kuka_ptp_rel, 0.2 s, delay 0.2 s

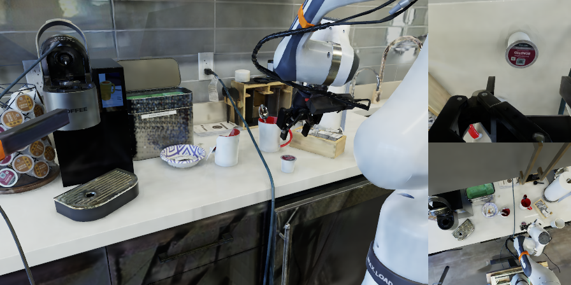R joints -3 -6 -13 -150 12 162 -28, 488 -130 122, 31 0 -95, -1 100 0, 73. Camera -249 437 451, 86 -36 -36, -38 -92 0

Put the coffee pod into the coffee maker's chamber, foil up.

PTP_REL {A1 0.61, A2 3.83, A3 0.81, A4 0.84, A5 7.17, A6 2.65, A7 -5.64}
